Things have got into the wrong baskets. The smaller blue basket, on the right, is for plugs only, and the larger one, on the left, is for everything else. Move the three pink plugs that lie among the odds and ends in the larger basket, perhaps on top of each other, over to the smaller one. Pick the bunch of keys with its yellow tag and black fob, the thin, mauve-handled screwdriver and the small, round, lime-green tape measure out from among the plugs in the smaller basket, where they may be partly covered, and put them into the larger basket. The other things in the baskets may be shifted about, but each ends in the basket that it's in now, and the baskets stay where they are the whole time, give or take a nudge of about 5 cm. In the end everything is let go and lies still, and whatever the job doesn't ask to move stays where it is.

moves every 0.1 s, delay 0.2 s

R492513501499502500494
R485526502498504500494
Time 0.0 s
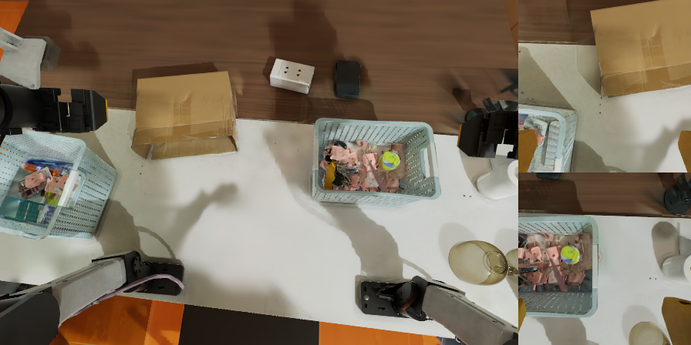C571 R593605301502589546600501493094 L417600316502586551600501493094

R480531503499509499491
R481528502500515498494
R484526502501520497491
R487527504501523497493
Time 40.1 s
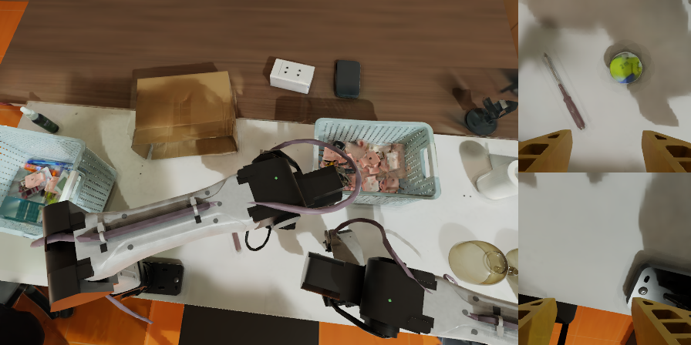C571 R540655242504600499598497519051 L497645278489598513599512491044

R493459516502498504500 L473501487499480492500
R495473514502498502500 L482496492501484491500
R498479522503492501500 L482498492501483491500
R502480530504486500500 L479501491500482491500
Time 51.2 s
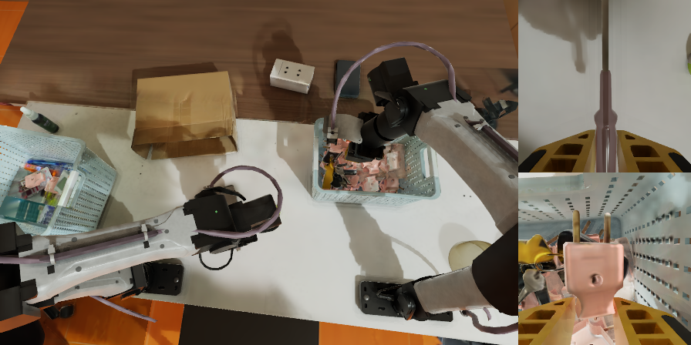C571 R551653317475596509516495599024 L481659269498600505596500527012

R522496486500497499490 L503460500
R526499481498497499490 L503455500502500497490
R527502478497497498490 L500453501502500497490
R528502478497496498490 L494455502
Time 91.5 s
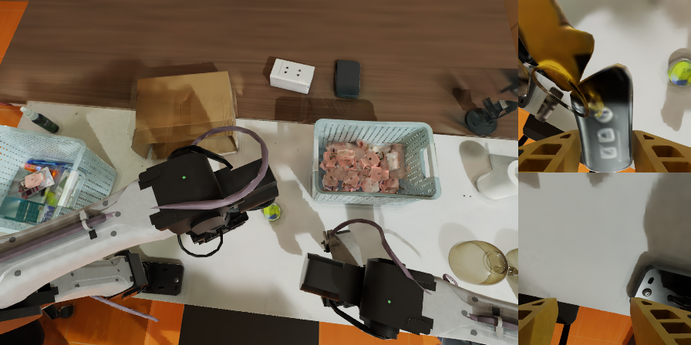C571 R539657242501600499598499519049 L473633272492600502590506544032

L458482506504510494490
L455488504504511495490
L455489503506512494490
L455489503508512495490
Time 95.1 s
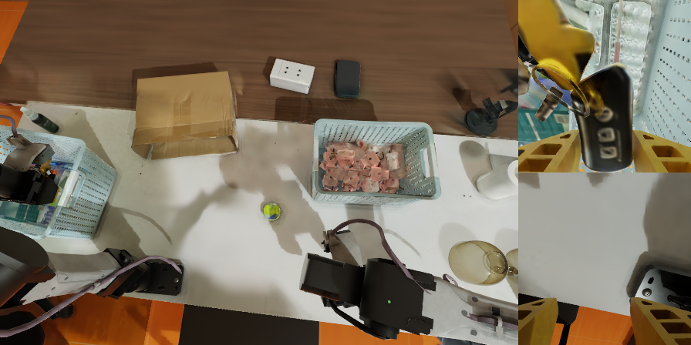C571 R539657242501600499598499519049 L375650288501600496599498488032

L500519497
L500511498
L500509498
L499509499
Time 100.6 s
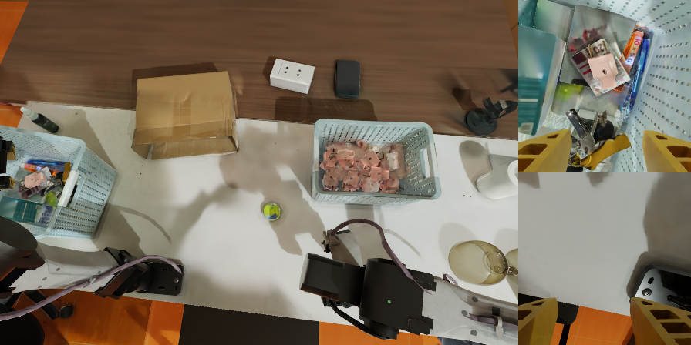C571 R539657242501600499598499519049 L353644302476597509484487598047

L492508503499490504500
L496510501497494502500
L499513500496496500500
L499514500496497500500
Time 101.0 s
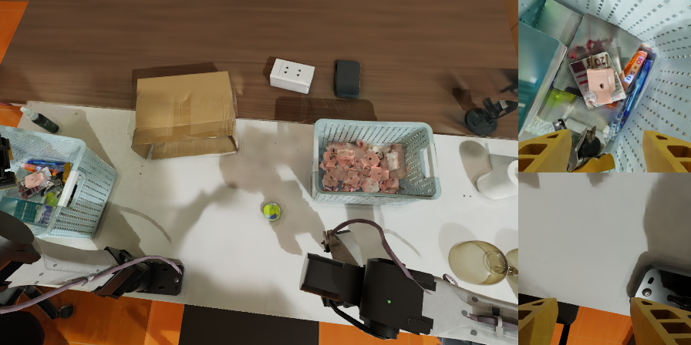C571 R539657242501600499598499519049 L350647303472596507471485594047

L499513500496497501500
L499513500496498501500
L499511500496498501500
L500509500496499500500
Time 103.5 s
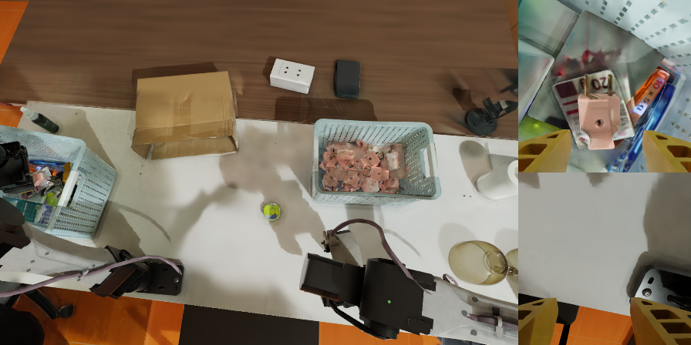C571 R539657242501600499598499519049 L346663305471596502466488593047

L498514494
L499510494
L500510495
L500510496
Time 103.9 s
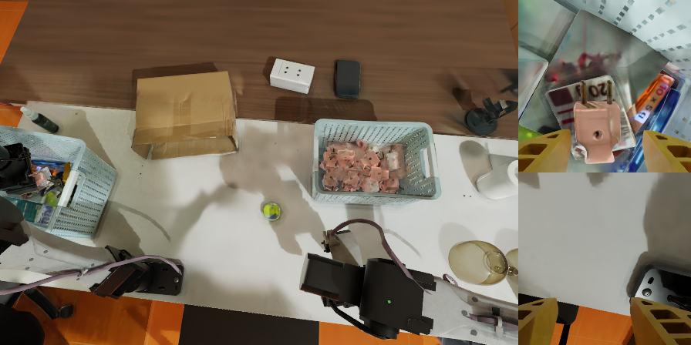C571 R539657242501600499598499519049 L345666305471596502465488593047

L500511496499501499500
L501508496
L501505495
L501504495
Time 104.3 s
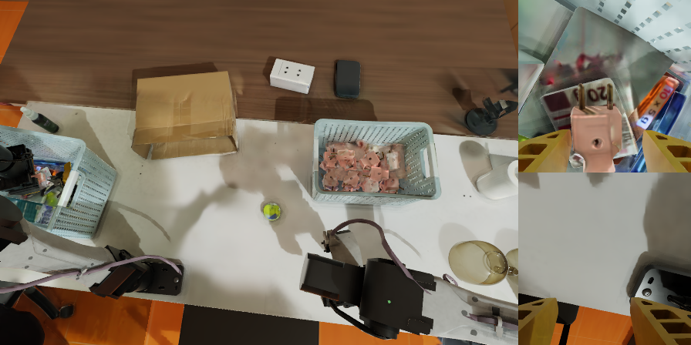C571 R539657242501600499598499519049 L345668305471596502466488593047

L501504496
L500503496
L500502496
L500501497
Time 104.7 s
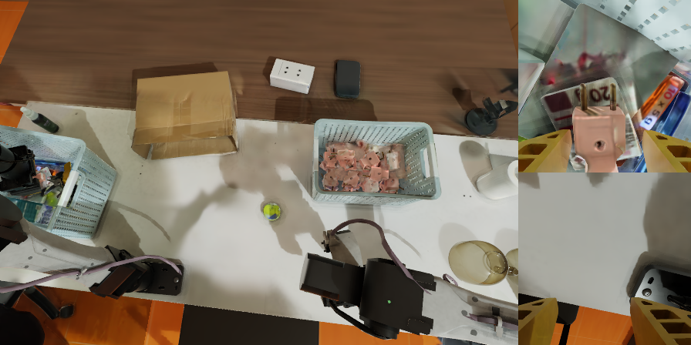C571 R539657242501600499598499519049 L345668305471596501466488593047

L499501498
hold
hold
hold
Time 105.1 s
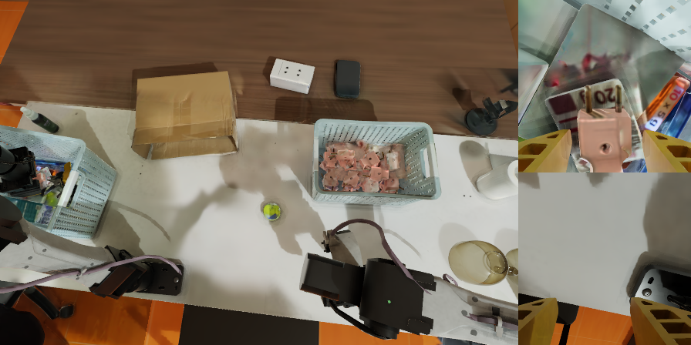C571 R539657242501600499598499519049 L345669304471596501466489594047

hold
L500500501501500500460
L500500501501500500460
L501500500500500499469
L501500500500500499469
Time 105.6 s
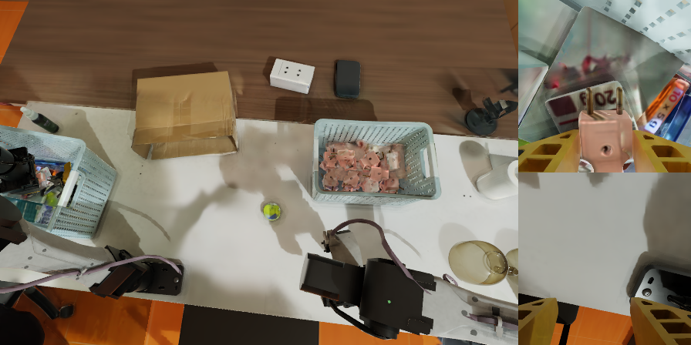C571 R539657242501600499598499519049 L345669304471596501466489593032

L501500500500500499469
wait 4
L500486502501500501490
L500473504502500502490
L497460508504501505490
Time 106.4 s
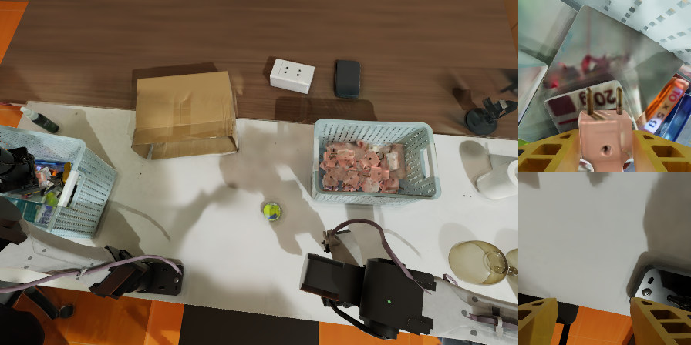C571 R539657242501600499598499519049 L345669304472596501466489594032

L493448513507501508490
L498429513508501509490
L505417510507501508490
L510413507506504507490
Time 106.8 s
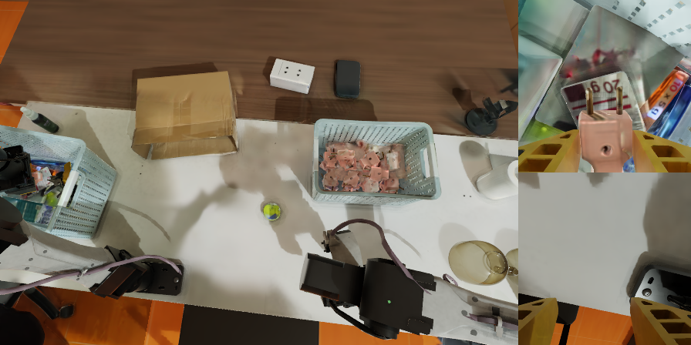C571 R539657242501600499598499519049 L346661303475597499466492594032

L513416507506508507490
L520426505504513506490
L527433505503519505490
L531443506503522505490
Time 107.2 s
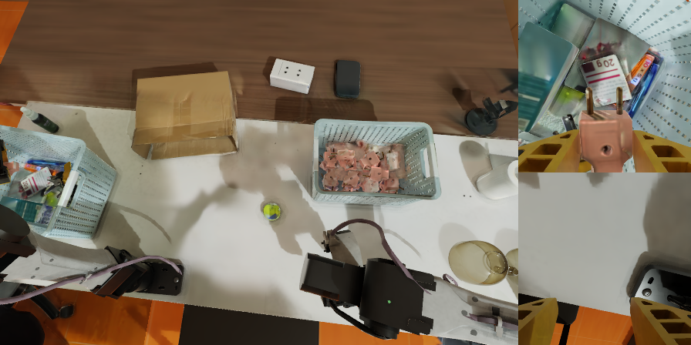C571 R539657242501600499598499519049 L352638302475597500471492595032

L530451506503523505490
L533457506504524505490
L535460506504525505490
L539463506505526505490
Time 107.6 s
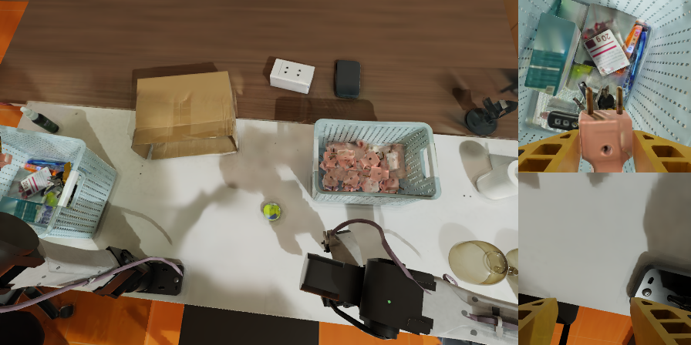C571 R539657242501600499598499519049 L362626302476597504492494599032

L541466506505526506490
L543472505505526505490
L545478503504526504490
L547485501503525503490
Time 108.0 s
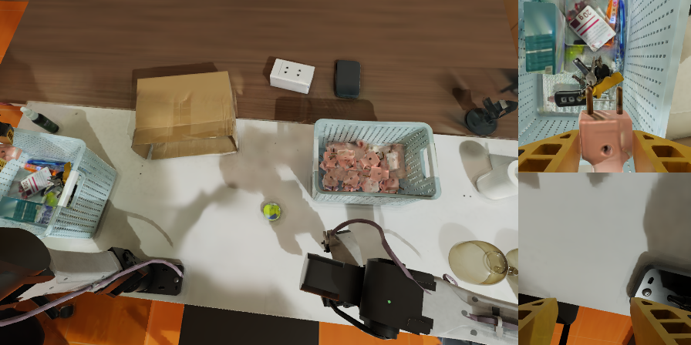C571 R539657242501600499598499519049 L374618304476596513518492598032

L548491500502525503490
L548493499502525503490
L547493498501524502490
L547493498501524502490
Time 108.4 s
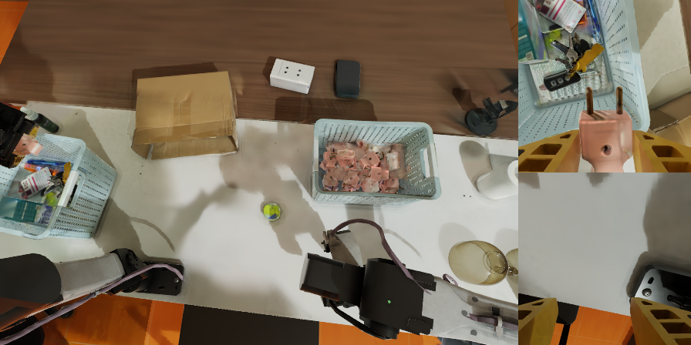C571 R539657242501600499598499519049 L389615305479596520544491590032

L546494498502523502490
L546494498503523502490
L545494497503523502490
L545494497502523502490
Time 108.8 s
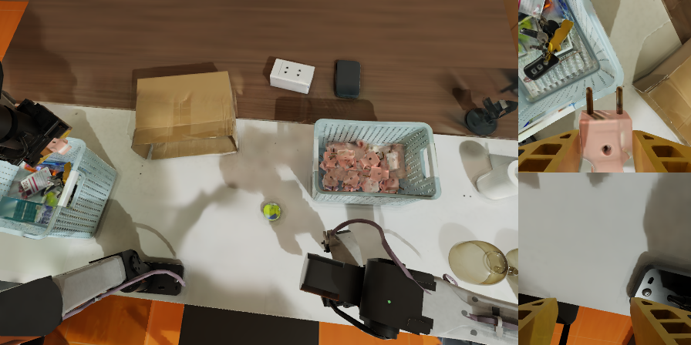C571 R539657242501600499598499519049 L404615306484596524565492575032

L545495496502523502490
L544495496502523502490
L543494496503522502490
L542494496503522502490
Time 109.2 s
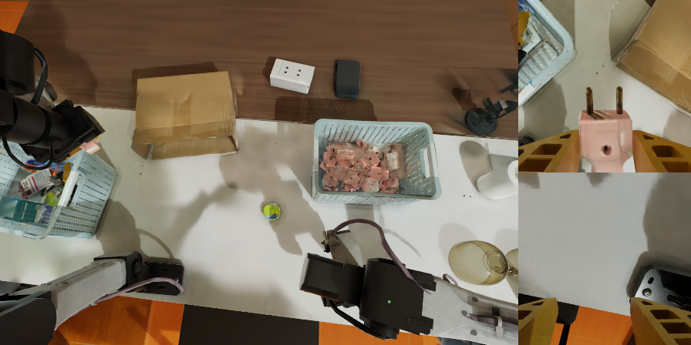C571 R539657242501600499598499519049 L419614307490595528583492555032

L542494496503522502490
L541493497504522502490
L541492498504522502490
L541492501504522501490
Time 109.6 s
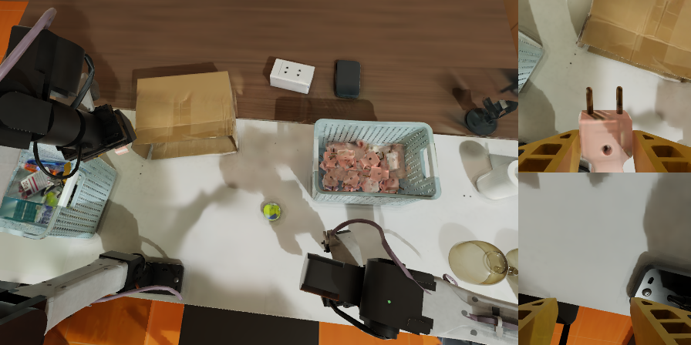C571 R539657242501600499598499519049 L435614306497595530594493532032

L542491503505522501490
L544489504505522501490
L545488505506522500490
L545488506506522499490
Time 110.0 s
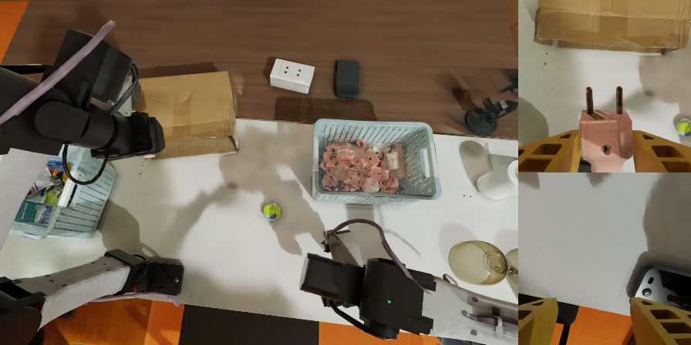C571 R539657242501600499598499519049 L448614305503596529600495508032

L545488505506523499490
L547488504506524498490
L548488503506524497490
L548488502505525497490
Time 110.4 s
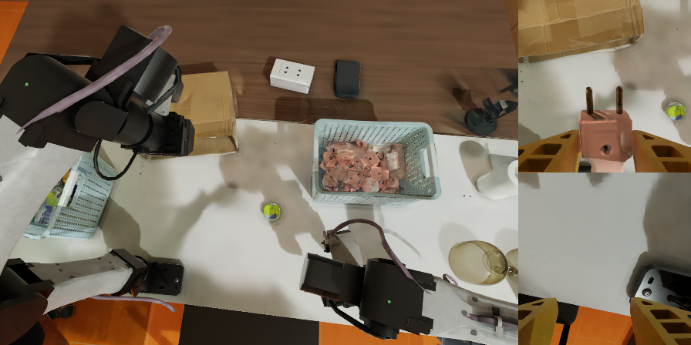C571 R539657242501600499598499519049 L462613306509595528599496484032

L549488502505525497490
L550488502505525497490
L550488501505525497490
L550488500505525496490
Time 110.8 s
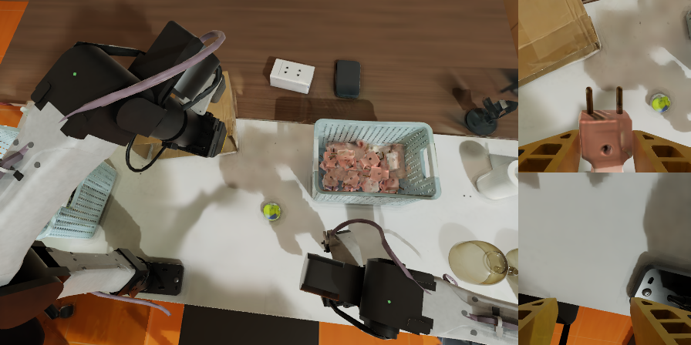C571 R539657242501600499598499519049 L477613307515595527592496461032

L550488500505526496490
L550488499504526496490
L550488499504526496490
L549489497503526497490
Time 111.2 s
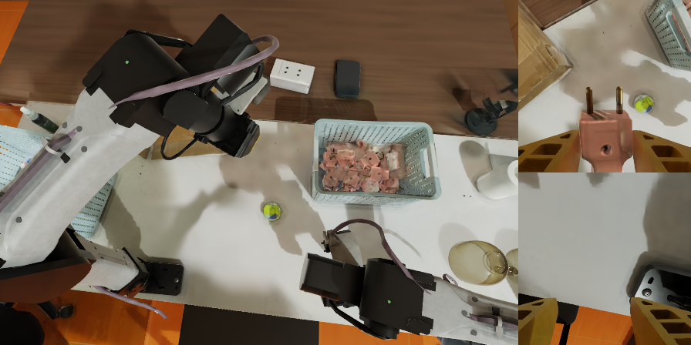C571 R539657242501600499598499519049 L492612308523594524579496439032

L548490495503527497490
L548492495504527496490
L548494494504527495490
L548497494505527494490
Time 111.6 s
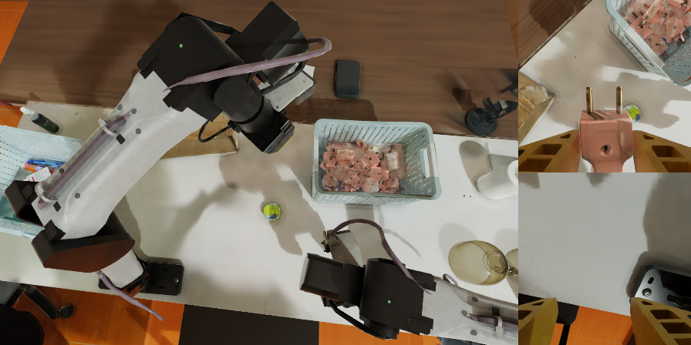C571 R539657242501600499598499519049 L507612309528594518562496422032

L548500494506527492490
L546505492506527492490
L547507493506528492490
L544512492506527492490
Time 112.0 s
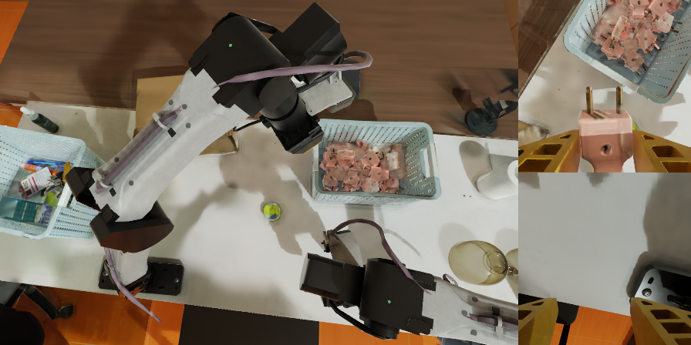C571 R539657242501600499598499519049 L520615310536592513541497409032

L543516492506526492490
L537519489504524495490
L534524488502523499490
L532530490501520500490
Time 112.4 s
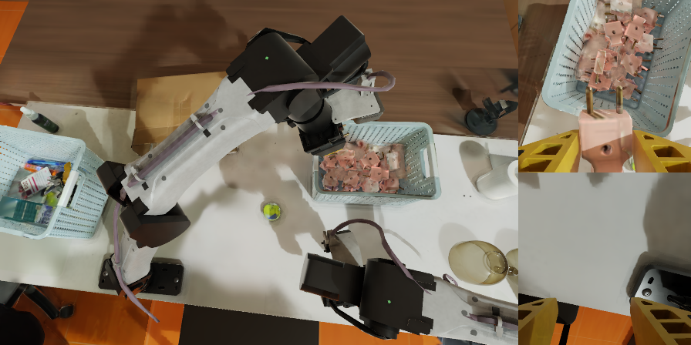C571 R539657242501600499598499519049 L532621310544589509518501402032

L528530490500518500490
L522528489500514500490
L520529490499512499490
L516524489499509500490
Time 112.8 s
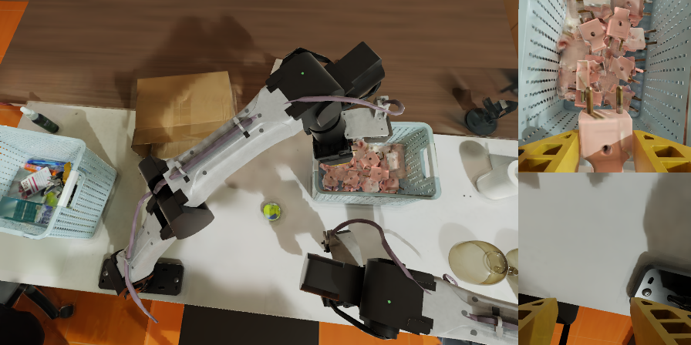C571 R539657242501600499598499519049 L540634309540592500502499400032

L514531489497507502490
L517537489497506502490
L514528490498504501490
L514527489498503500490
